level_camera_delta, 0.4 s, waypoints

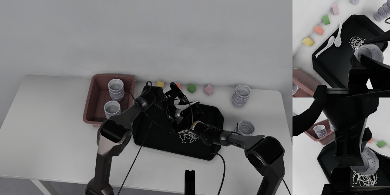R 134 1098 683, -51 51 70, 81 1 58, 74. L 114 1090 709, 42 88 21, 47 -1 -88, 21. Camera 1237, 0 81 58, 100 0 0

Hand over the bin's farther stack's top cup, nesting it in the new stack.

R519498497501505500489 L467462495502493498501
